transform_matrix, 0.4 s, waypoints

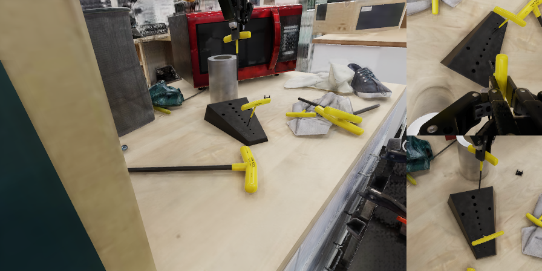R 582 84 233, -19 23 -95, -6 97 25, 13. Camera 207 577 293, 64 -59 -50, -71 -70 -8
matrix: -0.979 -0.061 -0.194 0.582 -0.106 0.967 0.232 0.084 0.174 0.248 -0.953 0.233; gripper: 0.013

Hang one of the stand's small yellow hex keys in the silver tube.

matrix: -0.833 -0.554 -0.014 0.697 -0.554 0.833 0.008 0.004 0.008 0.014 -1.000 0.292; gripper: 0.000
